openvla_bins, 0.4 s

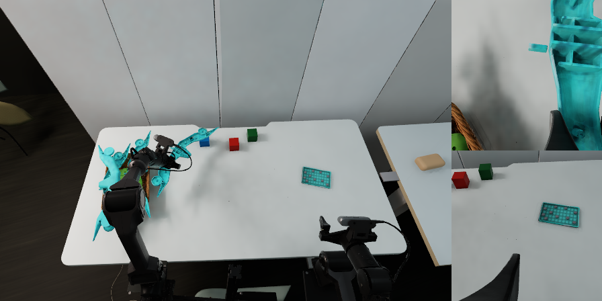R 364 226 831, -1 -40 91, 100 2 1, 100. L -248 44 1124, 20 10 98, 91 35 -22, 34. Camera 1095, -2 -56 -83

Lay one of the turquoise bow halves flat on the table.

128 128 128 128 128 128 255 168 117 143 128 150 159 0
